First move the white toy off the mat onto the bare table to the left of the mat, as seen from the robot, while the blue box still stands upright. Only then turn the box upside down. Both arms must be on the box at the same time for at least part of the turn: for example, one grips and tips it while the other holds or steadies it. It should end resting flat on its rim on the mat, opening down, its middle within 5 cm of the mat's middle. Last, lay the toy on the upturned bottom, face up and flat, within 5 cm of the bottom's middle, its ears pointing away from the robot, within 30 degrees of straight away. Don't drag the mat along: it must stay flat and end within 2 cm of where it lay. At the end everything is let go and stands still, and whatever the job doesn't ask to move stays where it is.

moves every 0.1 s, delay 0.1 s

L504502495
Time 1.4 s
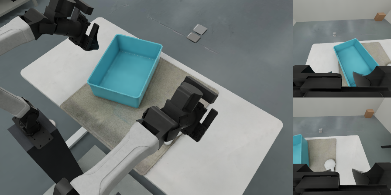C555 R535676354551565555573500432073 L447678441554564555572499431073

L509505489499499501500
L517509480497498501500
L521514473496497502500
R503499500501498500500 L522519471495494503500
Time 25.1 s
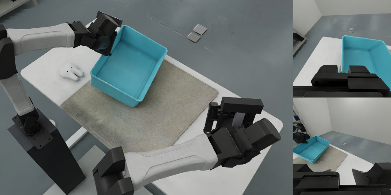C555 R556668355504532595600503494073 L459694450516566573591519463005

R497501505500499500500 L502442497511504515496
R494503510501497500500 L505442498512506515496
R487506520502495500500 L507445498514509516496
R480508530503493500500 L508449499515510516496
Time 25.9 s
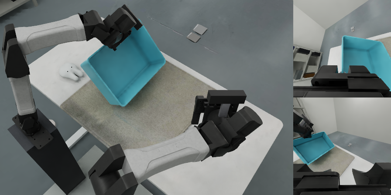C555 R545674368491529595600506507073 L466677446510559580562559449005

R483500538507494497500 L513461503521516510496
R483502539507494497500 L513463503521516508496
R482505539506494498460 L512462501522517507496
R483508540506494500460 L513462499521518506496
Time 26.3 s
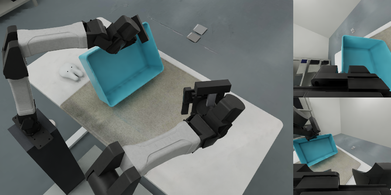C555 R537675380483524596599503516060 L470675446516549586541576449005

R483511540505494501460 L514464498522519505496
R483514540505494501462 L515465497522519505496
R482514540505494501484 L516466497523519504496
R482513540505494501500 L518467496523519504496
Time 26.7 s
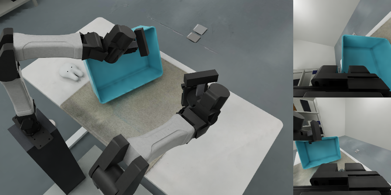C555 R529678392475520595597503525000 L474674445528537589521588457005

R482512540505494501500 L519468495524519504496
R481512539505493501500 L520469495524519504496
R481510540506493501500 L519468495525518504496
R481508541506493501500 L519467494526517503496
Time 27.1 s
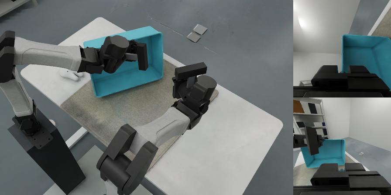C555 R521683403466516593594504534000 L480674443541523588505596473004

R481504542507493501500 L518468493527515503496
R482499543508493500500 L518469493529513503496
R481496544508493500500 L518476493528510502496
R483496541508494500500 L515481493525507502496
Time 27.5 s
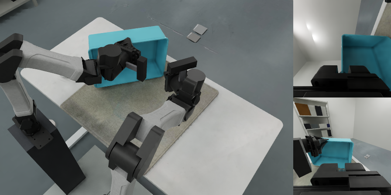C555 R514687415458512590591505542000 L485673442552507585496600494005

R488496531506496500500 L510483494519504501496
R491497526505496500500 L505487496513503500496
R493496524505497501500 L502491497509502500496
R493497524505497500500 L500494497507501499496
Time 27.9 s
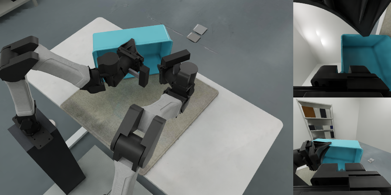C555 R510687423454508588589504546000 L487673441554497584494600507005

R491499521504496501500 L501496497505501499496
R492500518503497501500 L501497498504501500496
R495499516502497501500 L500498498503501501496
R496499514502498500500 L500500498
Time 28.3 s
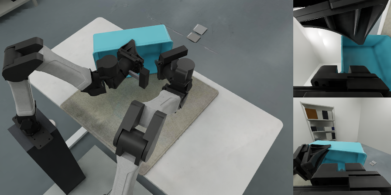C555 R507688427451506587587504549000 L487674440555494583496599510005

R495499514502498500500 L500501498
R494501513502498500500 L500503499
R494502514502497501500 L500505499
R496502511 L500504499
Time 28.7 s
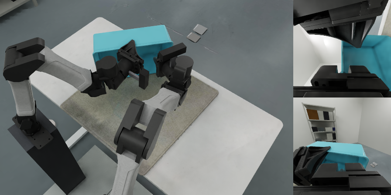C555 R506687430449505586586503551000 L487674440555492583497599511005

R498502508 L500504499
R499501506 L500504499
R499500506 L500504500
R499500506 L500504500
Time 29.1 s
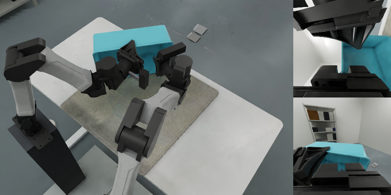C555 R506687430449504586586504551000 L487674440555492583498599512005

R499501506 L500504500
R499501504 L500504500
R498501502 L500504500
R498500501 L500504500
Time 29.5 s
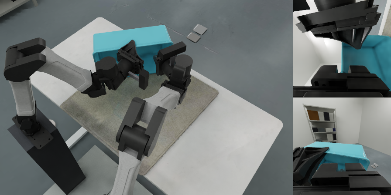C555 R506688432449504586586504551000 L487674440556492583497599512005

L500504500
L500504500
L500504501
L500504501
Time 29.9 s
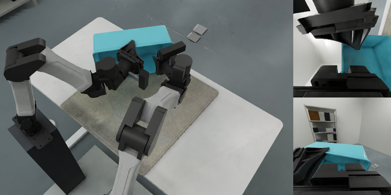C555 R505687432448503585585503552000 L488674440556492583497599512005

L500504501
R498500502499501500507 L501505496500500502507
R497499504499503500500 L502505491
R494498505499504500500 L503507482502500502500
R492498506499506500500 L504509476503499501500
R496499497499507500500 L505511471503499501500
R501501488499507500500 L504512471503498501500
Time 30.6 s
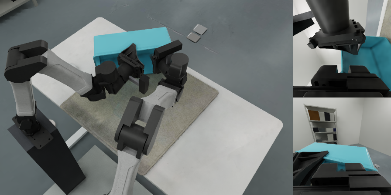C555 R502687434449503586586503551000 L489675433557490582496599515005

R506503479499506500500 L503513473502498501500
R508499475501504499500 L502513475502497501500
R510496473503503498500 L502514475
R512496471504503498500 L502517473499497498500
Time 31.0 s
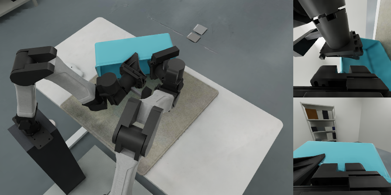C555 R502693428451506587587506548000 L492679424558488581493598520007

R512500470504503498500 L502519473498497498507
R510502471504502497500 L501521474497497498500
R508503472504501497500 L501522476497497498507
R507503473504501497500 L500523478497496498500
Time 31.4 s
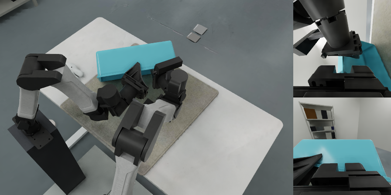C555 R504698421453506588588507547000 L493682416559487579494598521011

R505499478504501497500 L498520484496495499507
R504495483504501497500 L497517490496494499500
R503490489505500497500 L495513497496494499540
R502487491505500497500 L494510500496494498540
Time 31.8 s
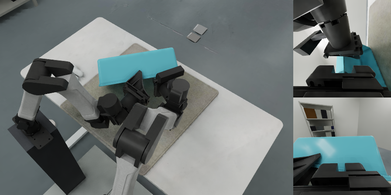C555 R505702416453506588588507547000 L495687411560488579491597521023

R502488491504500497500 L494505501496495496540
R503490490504501497500 L496493499496497491529
R503494488503501498500 L496486488493498486515
R504495487503501498500 L496484478491499485505
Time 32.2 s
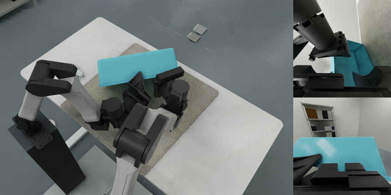C555 R505702416452505588588506547000 L493693411557494582482596519075

R504496486503501498500 L496483465488500484500
R504496486503501498500 L495480459486499484500
R504500484502501498500 L490472463484498484500
R504503482502501498500 L487467468482497485500
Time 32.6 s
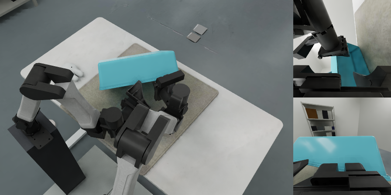C555 R505704413452505588588506547000 L492694398558500581483598512075

R505510478502501498500 L479461479480496488500
R506515475503501497500 L474457486479497491500
R507520475502501497500 L469458492479497495500
R507525476501500496500 L467462494479498498500
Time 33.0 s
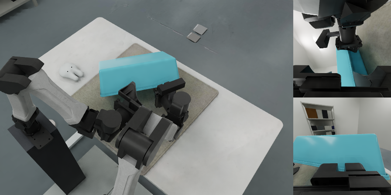C555 R507710406453505588588506547000 L485680392557513581487599493075

R506529478500500496500 L463471498479499501500
R505530479499500496500 L460477500479501503500
R504527482499500495500 L457485507479501503500
R503524484499500495500 L458487511478502502500
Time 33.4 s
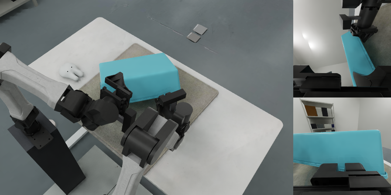C555 R508719401453508588588507547000 L473674393555530578479595478075

R503519486499500495500 L461493516477502500500
R503518486498500495500 L466497520476502499500
R505514483493500494500 L470503524475501498500
R506513478488500492500 L473509523475503498500
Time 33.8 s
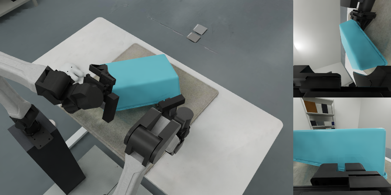C555 R509724400453512587588503547000 L461673401552545573475589463075

R507509473482501491500 L476514522476504499500
R508500472481501488500 L480513520477506498500
R510498472482501488500 L483511519478507498500
R511501471482500489500 L485509518478508497500
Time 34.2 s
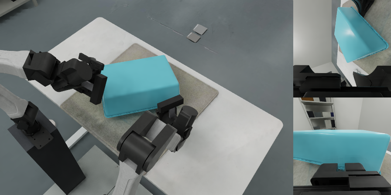C555 R510724394454529584588503547000 L449680412546563563471577444075

R510506467485501493500 L487508518479509497500
R509506464489502495500 L488508517479510497500
R511497462492508497500 L489509517480510496500
R513487463494512498500 L490509516481511496500
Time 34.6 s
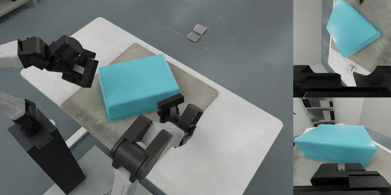C555 R514724386458540582590503544000 L437687422541579546469559426075

R513477462495517499500 L492508516482512495500
R515472464496520499500 L493508517483512494500
R515472463496522500540 L496509519484512494500
R516474463495523502540 L498508522486512494500
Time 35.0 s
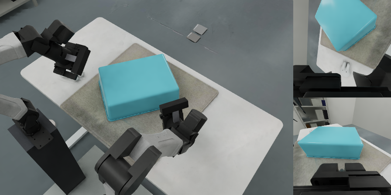C555 R519712378474540588596499529022 L427696429537590525466538414075

R512483468494520503540 L500506524488511493500
R509491472494517504540 L500504527489510492500
R502503478494512505527 L498505529490510493500
R499510482494508505511 L497507531491509493500
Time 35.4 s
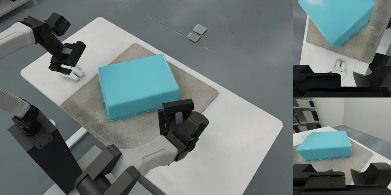C555 R522705373486540591599498516075 L421704434536593506463520409075

R497512485494506504500 L496508533492508494500
R497510487495504503500 L496508532494507494500
R497509488496504503500 L501501529499506494500
R497509488496503502500 L502499528501506494500
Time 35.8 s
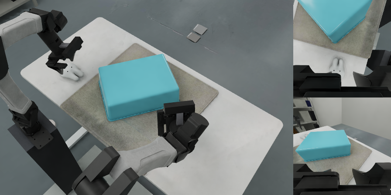C555 R522706372487542590599501514074 L415712439535593487459502409075

R498507490497503502500 L503497528502505494500
R500503494 L502498530503503495500
R501501497 L502498528504502495500
R500500499 L503496526505502495500
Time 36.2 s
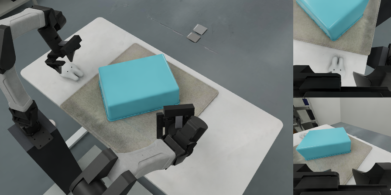C555 R522708370489544589599503511074 L413715442534591478456495410075

L504495526506501495500
L504495527506501496500
L504496526506500496500
L504496527506500496500
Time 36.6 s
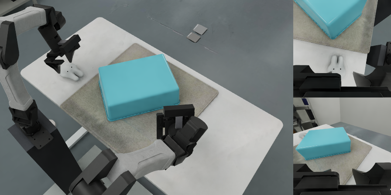C555 R521708370489544589599503511074 L411717443534590474455491411075

L503496526507500496500
L505494525508500496500
L506493524509500496500
L507492523510499496500
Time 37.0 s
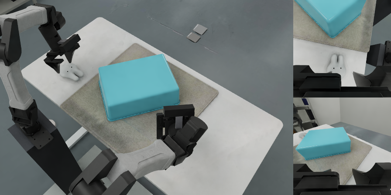C555 R521708370489544589599503511074 L410718444533590471454488412075

L507492523510499496500
L507492523510499496500
L507492523510499496500
L507493522510499496500
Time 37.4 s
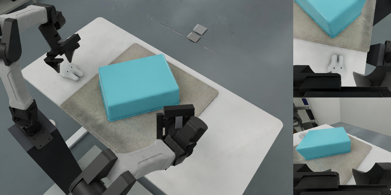C555 R521708370489544589599503511074 L411717445534590473454491412075

L506496517508499496500
L504497510505499498500
L502497506503500499500
L501497502
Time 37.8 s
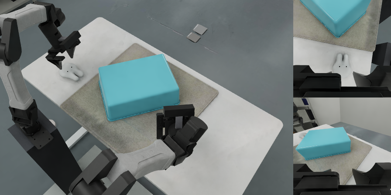C555 R521708370489544589599503511074 L412716449536591478454497411075

L500498500
hold
L500499498
L500499498
L500499498
L500499498
L499499498
hold
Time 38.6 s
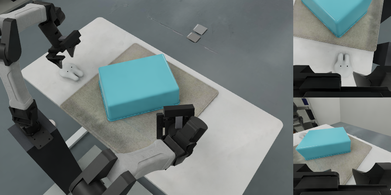C555 R521708370489544589599503511074 L412716450537591480454498411075

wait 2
L500501498
L503505496498500499500
L506510493497500497500
L512519488496501495500
L516526486495502493500
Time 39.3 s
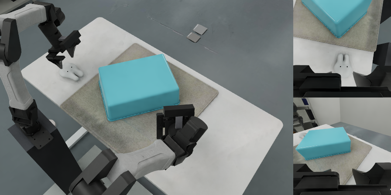C555 R521708370489544589599503511074 L413717448538590478454497411075

L514521490497502494500
L515519495499501495500
L515519498501501496500
L514520497
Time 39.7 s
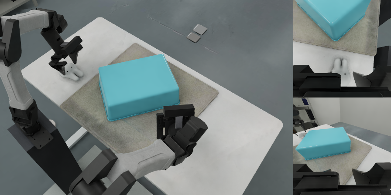C555 R521708370489544589599503511074 L417724444542587474452497412075

L512518498
L510514500
L508513500
L508513499
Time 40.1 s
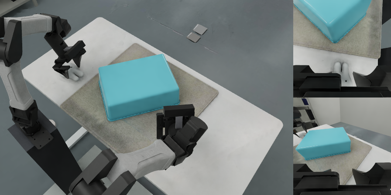C555 R522708370489544589599503511074 L419727444543587475452498412075

L507514498
L507513498
L506513498
L505511498
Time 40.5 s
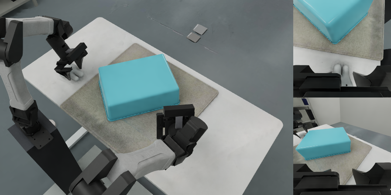C555 R522708370489544589599503511074 L421728443543587475452499412075

L503510498
L502509498
L502508497
L502508497
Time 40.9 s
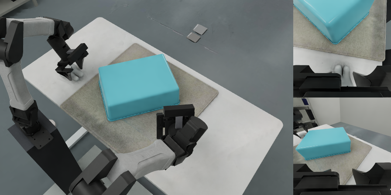C555 R522708370489544589599503511074 L421729443543587476452499412075

L502508497497499500500
L501507497
L501506498
L500504498
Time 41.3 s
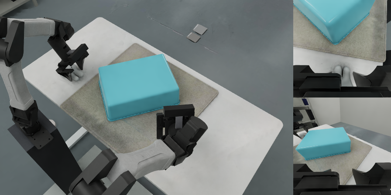C555 R521708370489544589599503511074 L421730443543587475453498412075

L500502499
hold
hold
hold
L500500500500500500460
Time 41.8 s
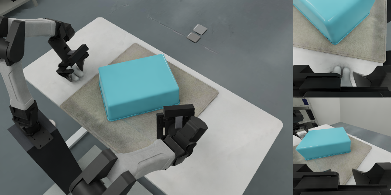C555 R521708370489544589599503511074 L421731442543586474453497412075

L500500500500500500460
L500500500500500500460
L500500500500500500460
L500500500500500500460
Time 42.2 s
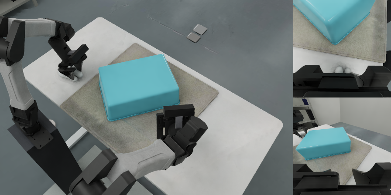C555 R521708370489544589599503511074 L421731443543586474453497412048

L500500500500500500460
L500493500
L500487500
L501473500500496500490
L503460500501492500490
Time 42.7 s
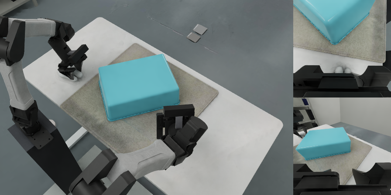C555 R521708370489544589599503511074 L421730442543586473454495411048

L507449499502487500490
L510444496503483499490
L512446491502480499490
L514450487500479499490
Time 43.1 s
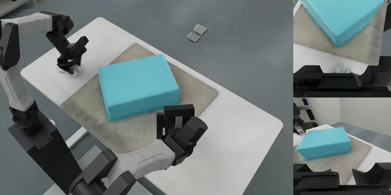C555 R521708370489544589599503511074 L424717441546587481466498406048

L517454485500478500490
L521456485500477500490
L525460487501476500490
L527463491502475500490
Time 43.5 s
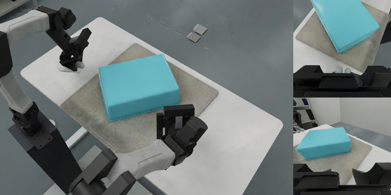C555 R521708370489544589599503511074 L431706435549586487483495402048

L531468497503475501490
L534472500504474500490
L537476504505473500490
L538480506505473500490
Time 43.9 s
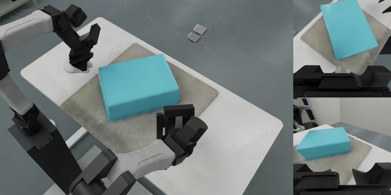C555 R521708370489544589599503511074 L442701430548588495502493400048

L539482508505472499490
L541486511505472499490
L542490511504472499490
L542490511504473499490
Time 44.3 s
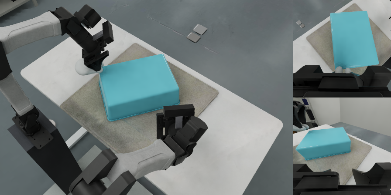C555 R521708370489544589599503511074 L455699429546588506523495403048

L543489511505473499490
L542487510505473498490
L542487510505473498490
L542488509505473498490
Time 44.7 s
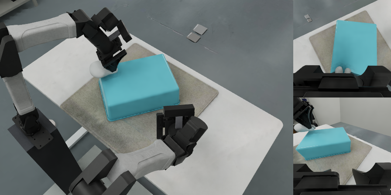C555 R521708370489544589599503511074 L469699428543589516543496410048

L541489509504473498490
L540491507504474499490
L536494505503475500490
L530497504503477501490
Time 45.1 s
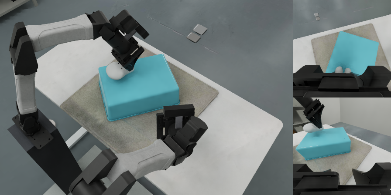C555 R521708370489544589599503511074 L485698429540588527561497421048

L518498504502482501490
L511501505502487501490
L508502505502491501490
L509502506502493501490
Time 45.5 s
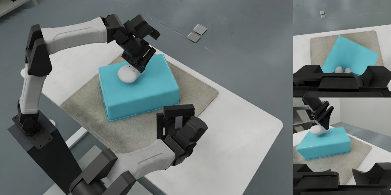C555 R521708370489544589599503511074 L492700427536588531570497428048

L509502505503495501490
L507501505503496500490
L505500503503497500490
L505500504503498499490
